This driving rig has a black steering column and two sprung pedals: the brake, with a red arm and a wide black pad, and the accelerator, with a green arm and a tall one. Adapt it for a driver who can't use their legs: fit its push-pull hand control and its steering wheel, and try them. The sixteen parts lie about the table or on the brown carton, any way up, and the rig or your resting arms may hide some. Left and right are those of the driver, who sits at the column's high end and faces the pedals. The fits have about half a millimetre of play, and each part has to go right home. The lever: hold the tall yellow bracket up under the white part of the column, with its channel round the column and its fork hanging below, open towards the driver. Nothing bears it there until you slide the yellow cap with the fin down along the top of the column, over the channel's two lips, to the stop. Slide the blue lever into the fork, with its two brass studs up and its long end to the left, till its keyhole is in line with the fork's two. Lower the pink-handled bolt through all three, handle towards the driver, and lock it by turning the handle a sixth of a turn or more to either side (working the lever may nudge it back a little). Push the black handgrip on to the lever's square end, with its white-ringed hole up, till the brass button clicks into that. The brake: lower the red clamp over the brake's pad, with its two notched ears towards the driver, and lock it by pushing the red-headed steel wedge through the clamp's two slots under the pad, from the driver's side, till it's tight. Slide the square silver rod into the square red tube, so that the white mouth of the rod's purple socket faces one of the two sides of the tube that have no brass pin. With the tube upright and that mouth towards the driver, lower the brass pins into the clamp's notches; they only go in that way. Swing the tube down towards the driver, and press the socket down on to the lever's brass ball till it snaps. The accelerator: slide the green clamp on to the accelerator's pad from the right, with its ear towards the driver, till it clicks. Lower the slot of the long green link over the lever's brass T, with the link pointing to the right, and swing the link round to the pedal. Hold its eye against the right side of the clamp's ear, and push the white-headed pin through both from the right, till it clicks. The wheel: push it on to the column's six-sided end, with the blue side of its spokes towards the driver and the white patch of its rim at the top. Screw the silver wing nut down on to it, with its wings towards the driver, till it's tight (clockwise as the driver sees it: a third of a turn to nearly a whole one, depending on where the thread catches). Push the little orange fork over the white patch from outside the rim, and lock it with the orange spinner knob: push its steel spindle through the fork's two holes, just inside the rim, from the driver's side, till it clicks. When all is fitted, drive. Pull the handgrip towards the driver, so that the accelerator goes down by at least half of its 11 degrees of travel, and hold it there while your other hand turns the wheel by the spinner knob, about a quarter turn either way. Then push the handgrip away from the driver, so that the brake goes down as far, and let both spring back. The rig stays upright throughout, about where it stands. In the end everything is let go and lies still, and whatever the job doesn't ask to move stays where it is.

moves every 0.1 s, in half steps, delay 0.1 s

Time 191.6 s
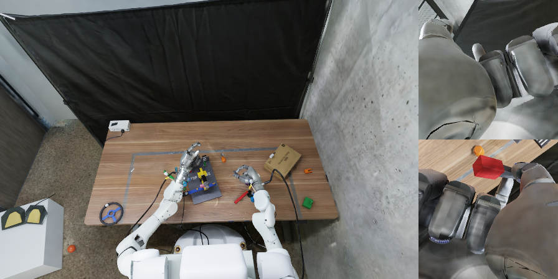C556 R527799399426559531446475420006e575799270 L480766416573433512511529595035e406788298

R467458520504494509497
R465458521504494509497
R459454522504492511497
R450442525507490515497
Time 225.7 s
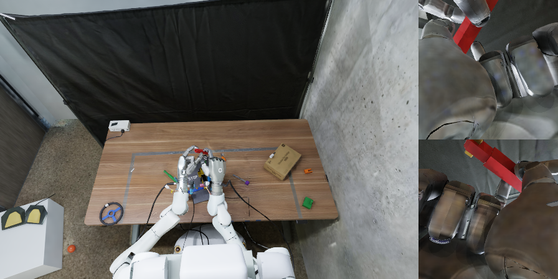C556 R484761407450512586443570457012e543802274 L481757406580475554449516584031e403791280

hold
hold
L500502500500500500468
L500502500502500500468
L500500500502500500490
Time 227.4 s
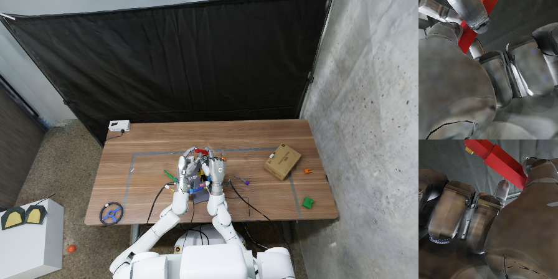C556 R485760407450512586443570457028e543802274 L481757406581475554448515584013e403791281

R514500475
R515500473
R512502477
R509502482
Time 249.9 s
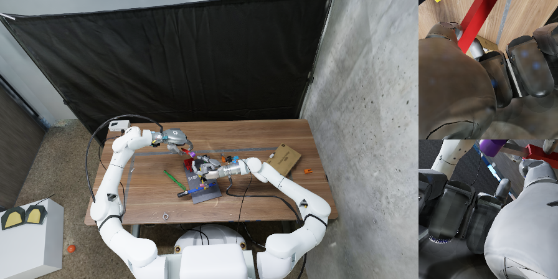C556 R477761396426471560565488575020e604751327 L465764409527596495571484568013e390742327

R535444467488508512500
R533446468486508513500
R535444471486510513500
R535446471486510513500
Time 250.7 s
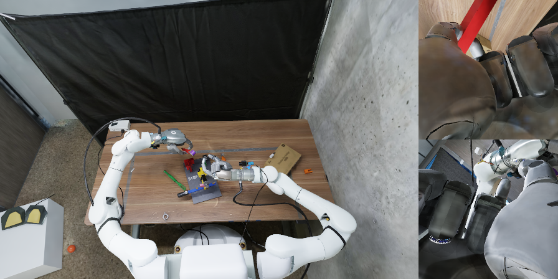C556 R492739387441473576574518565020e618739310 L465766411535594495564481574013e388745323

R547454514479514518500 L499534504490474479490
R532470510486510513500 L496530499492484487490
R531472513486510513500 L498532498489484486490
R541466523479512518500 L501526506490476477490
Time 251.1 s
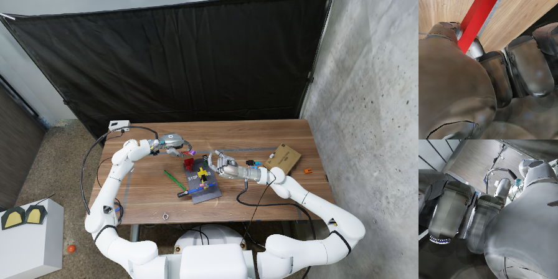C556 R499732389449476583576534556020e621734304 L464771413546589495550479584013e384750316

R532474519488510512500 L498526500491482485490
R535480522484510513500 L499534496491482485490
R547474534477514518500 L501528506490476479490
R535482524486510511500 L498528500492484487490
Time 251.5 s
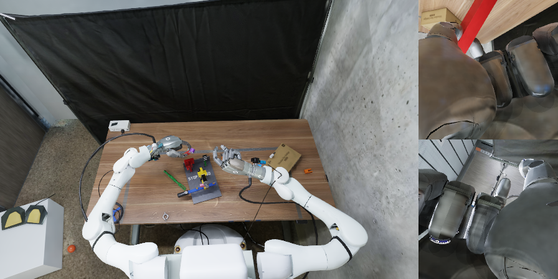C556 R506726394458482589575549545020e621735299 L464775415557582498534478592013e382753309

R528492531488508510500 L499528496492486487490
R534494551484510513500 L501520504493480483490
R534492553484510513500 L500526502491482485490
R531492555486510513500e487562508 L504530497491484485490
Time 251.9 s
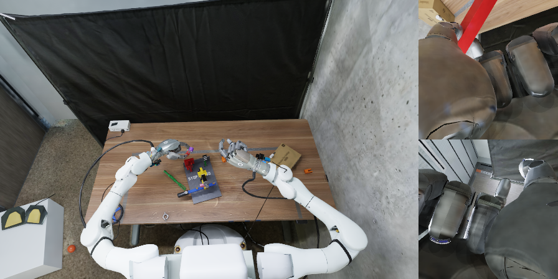C556 R513724401465489593572560534020e621739298 L464780416565576502519481596013e381756304

R530496562486510515500e481580516 L502524502493480483490
R537496566487512517500 L500526500491480483490
R533498567486510515500 L502528498491482483490
R526500562488508512500 L502524502493484485490
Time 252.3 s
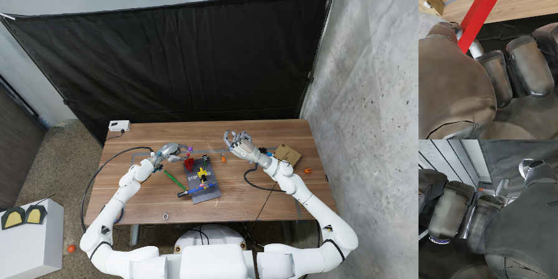C556 R519724413472495596568570523020e618749301 L463785418573568508504485599013e380759299

R522500555490508510500e478540524 L502522500494486487490
R518500543491506508500e481534520 L504516499494488489490
R513496524497504505500 L504508497497494492490
R506494511 L504512501496488489490
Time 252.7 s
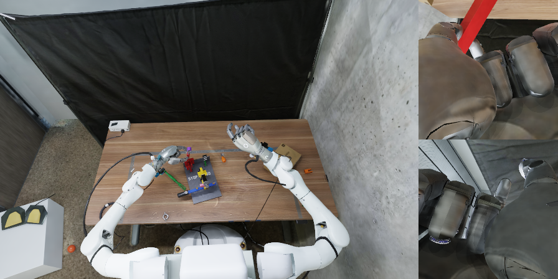C556 R522725422477501597564575515020e615755305 L463789418577563512493489599013e381762296

R501494504 L503516506493482485490
R500496502 L504522499491484483490
L506512497494492491490
L504510499497492492490
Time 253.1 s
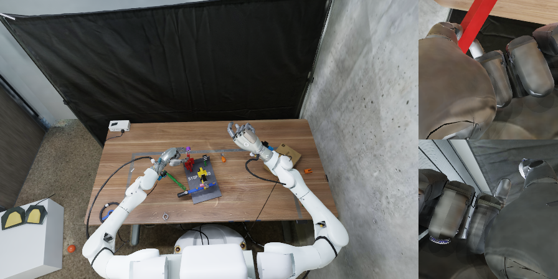C556 R523724423477501597564575515020e615756305 L463792419580557518482495598013e382765293

L503506504498490490490
L504512501496488489490
L504514499494488489490
Re496512501 L504512499494488489490
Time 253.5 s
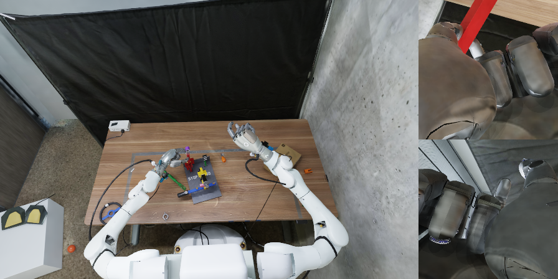C556 R523724423477501597564575515020e615756305 L463794421582552523474498597013e383768292

Re496512501 L504506499497494492490
L506500497
L504496499
L502496500
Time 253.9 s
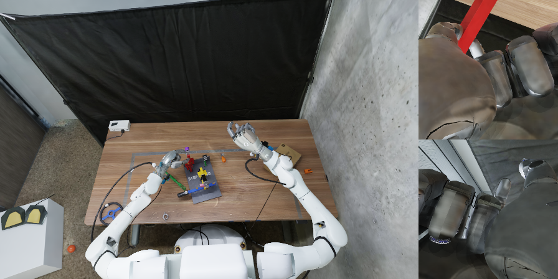C556 R523724423477500597564575515020e614757305 L463796421583550525470502595013e384769291

L502496500
L500496500
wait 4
L500506498
L500512498502500502490
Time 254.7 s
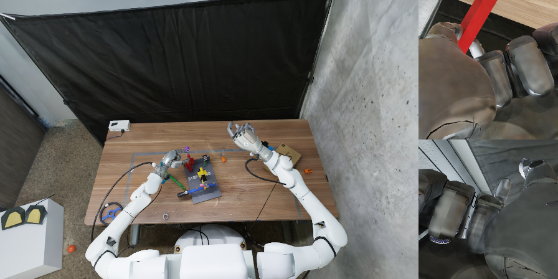C556 R523724423477500597564575515020e614757305 L463795420583549525471501596013e384769291

L500516500
L502518498
L504518497
L504516497
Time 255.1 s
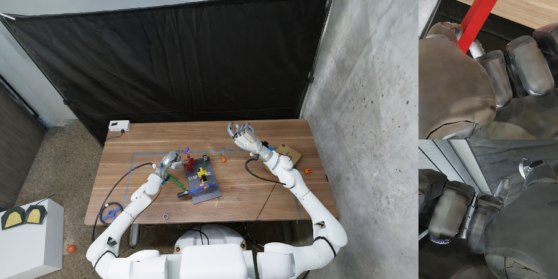C556 R523724423477500597564575515020e614757305 L463797420583549526470500596013e384770291

L502512498
L502506498
L502504500
hold
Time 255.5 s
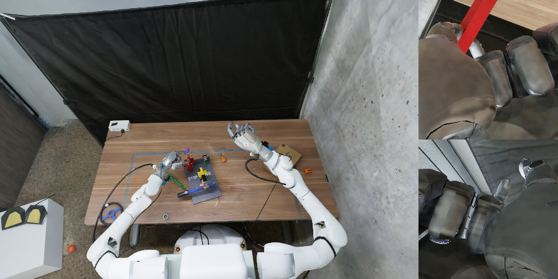C556 R523724423477500597564575515021e614757305 L463799420583549526470500596013e385771291

hold
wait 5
L500500500500502502490
hold
L500502500
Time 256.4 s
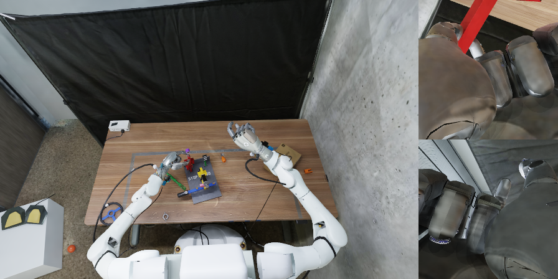C556 R523724423477500597564575515021e614757305 L463799420583550525471500596013e385771291

L498506500
L500508500
L500508500
L502506500
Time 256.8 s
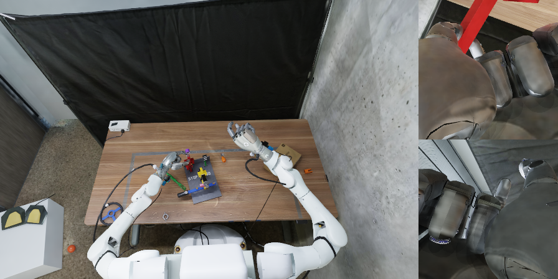C556 R523724423477500597564575515021e614757305 L463800420583550525471500596013e385771291

L500506500
L502510500
L500514500
L500512500
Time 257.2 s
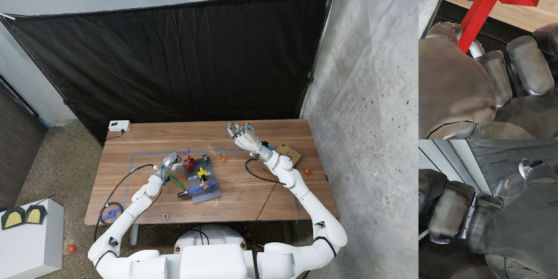C556 R523724423477500597564575515021e614757305 L463802420583550525471500596013e385772291

L500512500
L502514500
L502512500
L500508498
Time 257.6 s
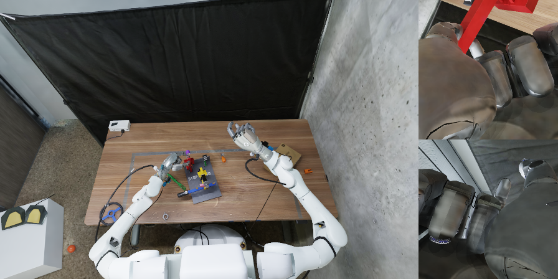C556 R523724423477500597564575515021e614757305 L463804420583550525471500596013e386772291

hold
hold
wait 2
L503502493513498504490
L506502487524496510490
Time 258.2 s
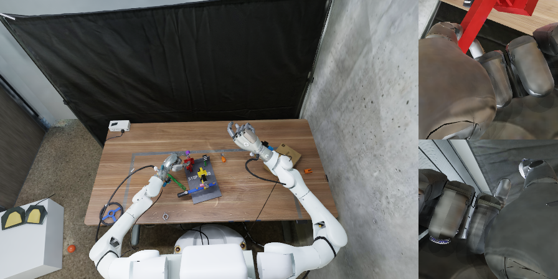C556 R523724423477500597564575515021e614757305 L463804420582550526471498596013e386773291

L507506480526498509490
L507506480523500506490
L504506487517500505490
L504506487517498505490
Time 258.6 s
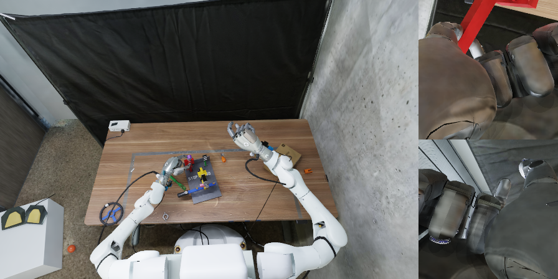C556 R523724423477500597564575515021e614757305 L464805417579550536471479593013e387775288

L504506487520500507490
L504508487519500505490
L501506494511500502490
L500504498
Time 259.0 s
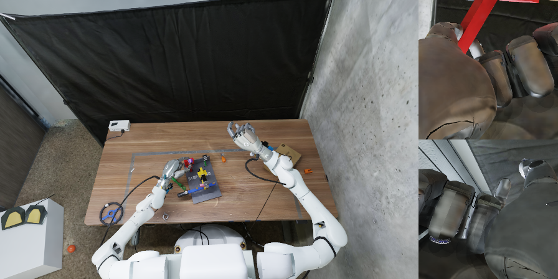C556 R523724423477500597564575515021e614757305 L465805415577548542472466590013e388777287

hold
hold
L497508496507504505537
L496516491514510508537
L498522488514510508526
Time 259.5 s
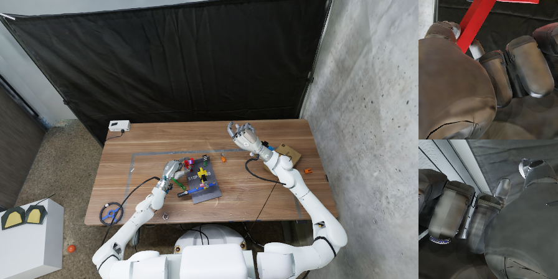C556 R523724423477500597564575515021e614757305 L465806414577548542475462589030e389777287

L502522487511506506505
L506520487509506506500
L507522484509508506500
L506522487509508506500
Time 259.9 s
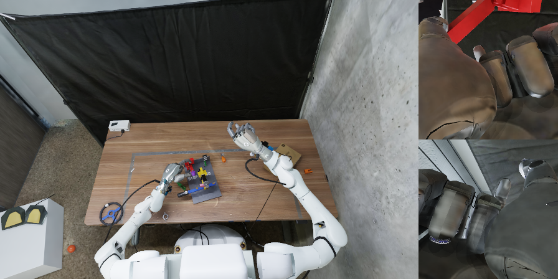C556 R523724423477500597564575515021e614757305 L466810411577548542482453587045e390778288

L506522489509506504500
L504522491511506504500
L505524493511506506500
L504522497509506504500
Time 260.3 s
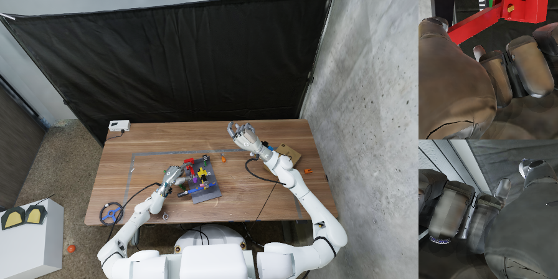C556 R523724423477500597564575515021e614757305 L467815408577548542488446584045e392780290

L502518500507506503500
L502514500505504503500
L500514502505504505500
L502512502507504503500
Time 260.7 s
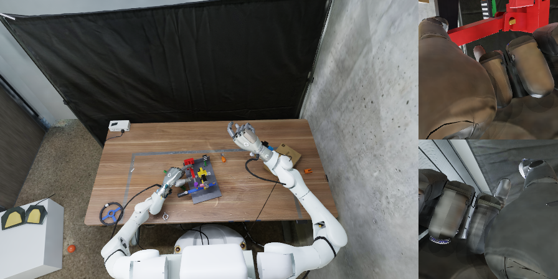C556 R523724423477500597564575515021e614757305 L467819407577548541493442581045e394781293

L502512502507504503500
L502510502505502503500
L500504502
hold
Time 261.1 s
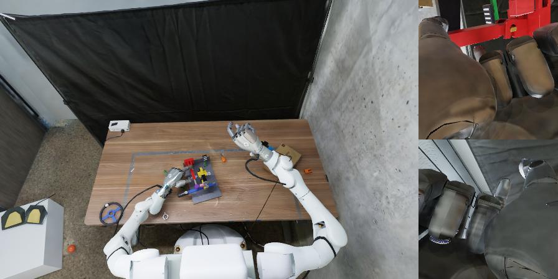C556 R523724423477500597564575515021e614757305 L468821407577548541496439579045e396781296

hold
hold
L500502502502502500500
L500506502504502501500
L501510504504504501500
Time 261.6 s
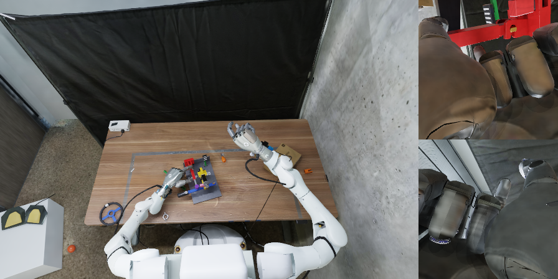C556 R523724423477500597564575515021e614757305 L468821407577548541496438578045e397781297

L500510502
L501510504502502502500
L500510502505504503500
L483506495
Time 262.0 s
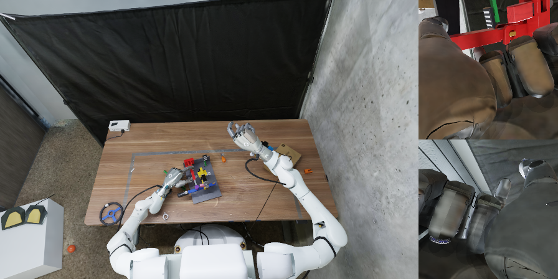C556 R523724423477500597564575515021e614757305 L468823407578548541499436577045e398782299

L464500492
L466490482e482500471
L479482475e478500457
L494468469
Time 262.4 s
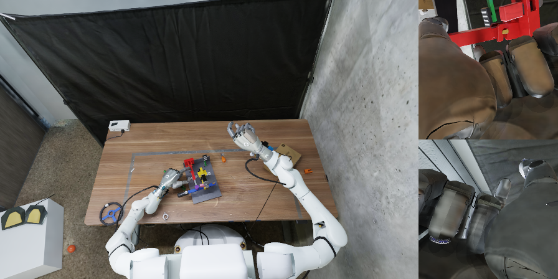C556 R523724423477500597564575515021e614757305 L463822405578548540500435576045e397781298

L500468469
L508466468
L510466468
L512466467
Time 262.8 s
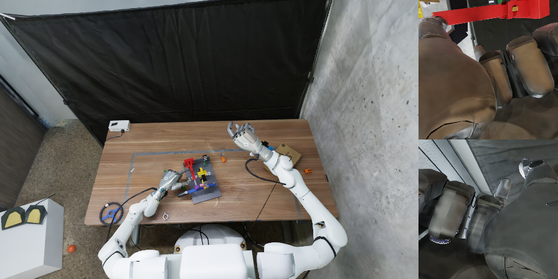C556 R523724423477500597564575515021e614757305 L464816400578548541500435576045e392779290

L514470467
L521480468
L524490473
L522496478
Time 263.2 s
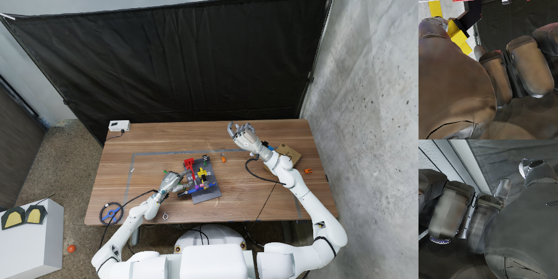C556 R523724423477500597564575515021e614757305 L467811395578548541500435576045e388777284

L514498487
L510498490
L511500492
L512500490
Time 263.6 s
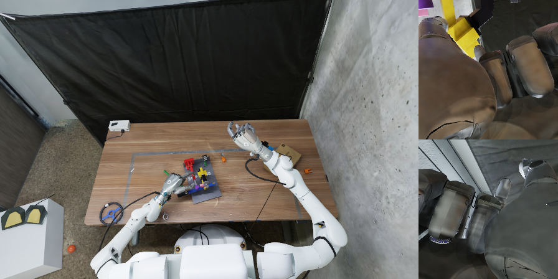C556 R523724423477500597564575515021e614757305 L470810392578548541500435576045e388777282

L512500490
L514498489
L513498492
L507498495
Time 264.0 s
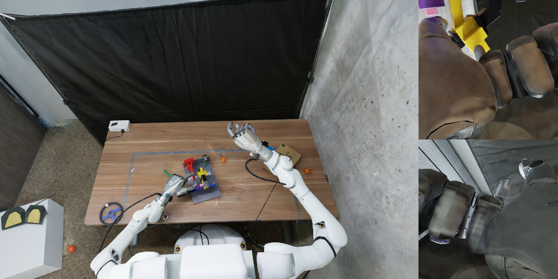C556 R523724423477500597564575515021e614757305 L472810391578548541500435576045e388777281

hold
hold
hold
L502504498
L502508500
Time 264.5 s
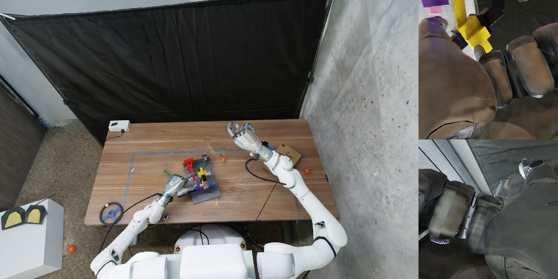C556 R523724423477500597564575515021e614757305 L473810390578548541500435576045e388778280

L504512499
L504514499498498500500
L504512499
L504512497
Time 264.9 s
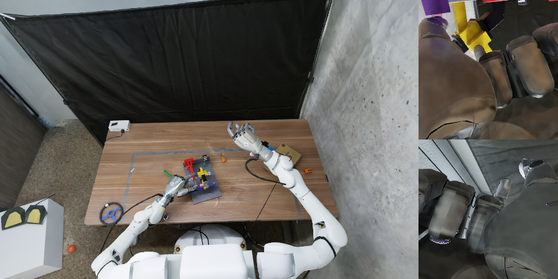C556 R523724423477500597564575515021e614757305 L473812390577548541499435576045e388778280

L504514497
L500516498
L500520498
L500520500
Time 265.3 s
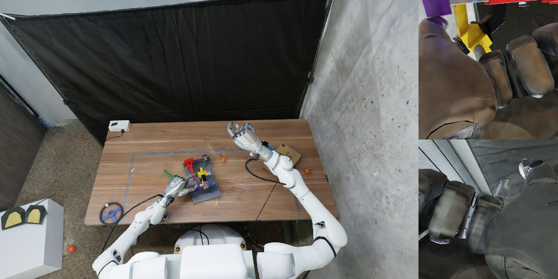C556 R523724423477500597564575515021e614757305 L474814390578548541499435576045e389779280

L502514500
L502516500
L500516498
L500514498
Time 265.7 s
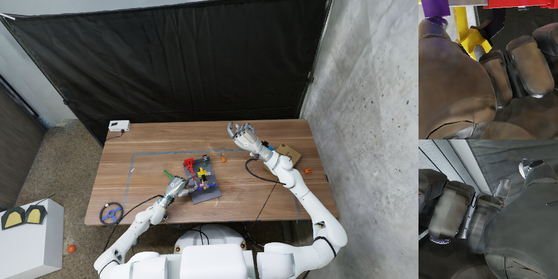C556 R523724423477500597564575515021e614757305 L474815390578547542499435576045e390780281

L500514498
L500514498
L500514498
L500514498
L500514498
L500514498
L500498498498500500500
L500480500
L493470495
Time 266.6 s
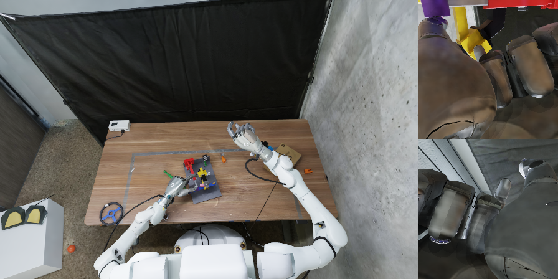C556 R523724423477500597564575515021e614757305 L474814390578547541499436576045e390779281

L484464491
L471470485
L464470480
L475482486
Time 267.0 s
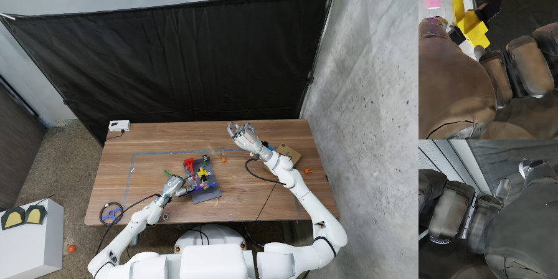C556 R523724423477500597564575515021e614757305 L470808389578547541499436577045e386776278

L492494491
L501500496
hold
hold
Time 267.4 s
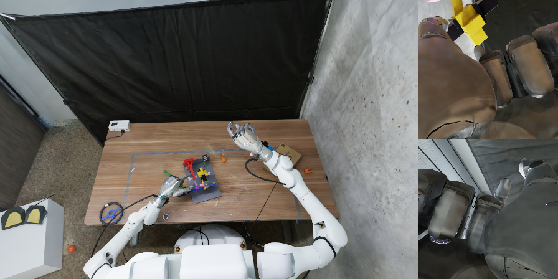C556 R523724423477500597564575515021e614757305 L468807387578548541499436577045e384773277

hold
R521522490496508499540 L476496500
R539542479492516499540 L450494503502502500500
R546558471487520498540 L432498506
R525542479490512500523 L453500509
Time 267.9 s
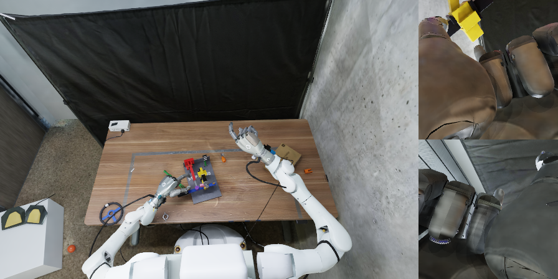C556 R528728421485504599565576507063e616756299 L463806387579547540499435576045e383771277

R525542479492510499511e504516455 L456502502
R538546477492516499500e502524443 L448504493
R548556471488520500500 L431508492498498500500
R529536478492512499500 L454508494
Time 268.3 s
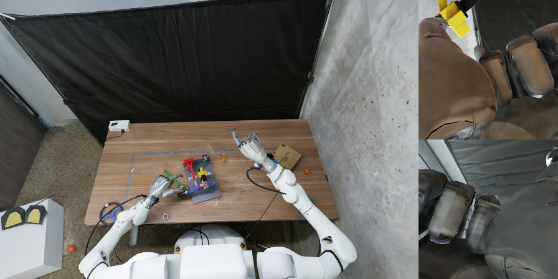C556 R535737417495510599565575496079e618757290 L453805386579546541499435576045e381768278

R529538478492512499500 L479506498
R538544477490518500500e494526446 L496502499e506510489
R546556471488522500500e492530436 Le506512489
R529536478492514501500
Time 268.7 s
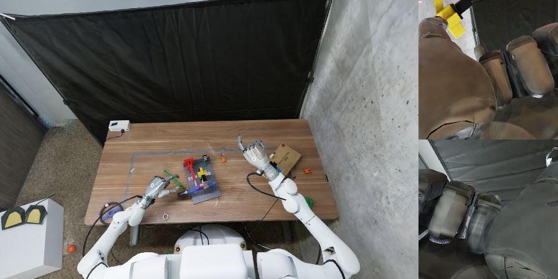C556 R542745413507516598565574483079e618759280 L449806386579547540499435576045e380768277

R529534478492514501500 L498504500
R538542477490518500500 L500504500
R544554472488522500500
R527536481492514499500
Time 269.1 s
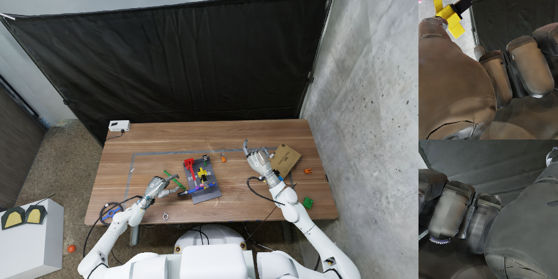C556 R550753409519522596562573471079e617762271 L449806386578547541499436576045e381768277

R527536479492512501500
R538540477490518500500
R546554471486522501500 Le506510491
R525532481492514501500 Le506510491
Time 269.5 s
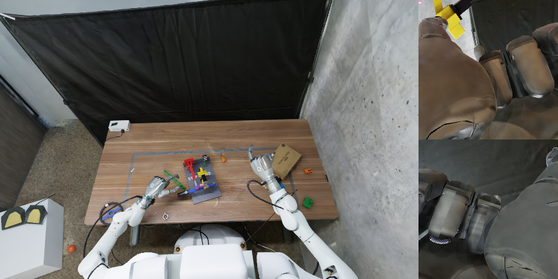C556 R557762405530529591557570458079e616763264 L449806386578547541499436576045e381769276

R525532481492514501500
R534540477488518500500
R540552474486522501500
R542550474488522500500
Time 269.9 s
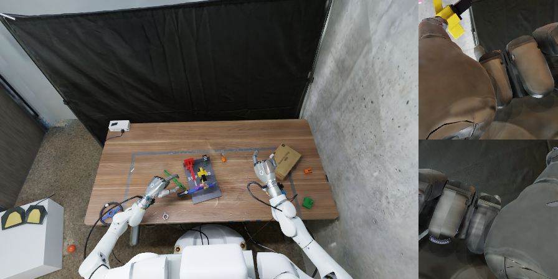C556 R564769401542535584551567447079e615764259 L449806386578547541499436576045e381770276

R540552472486522501500
R538550473486522501500
R538548473486522501500
R540550472486522503500
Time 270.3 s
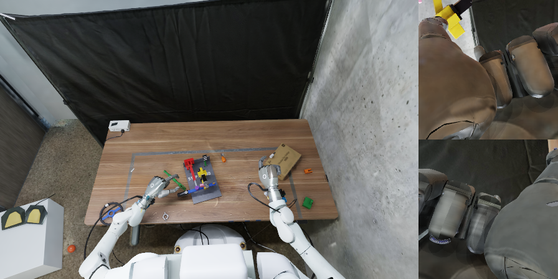C556 R573779396555542572542561433079e613766255 L449806386578547541499436576045e381770276

R536546477488520502500
R536548477486522501500
R540550474486524501500
R535542479488520500500 Le505508493
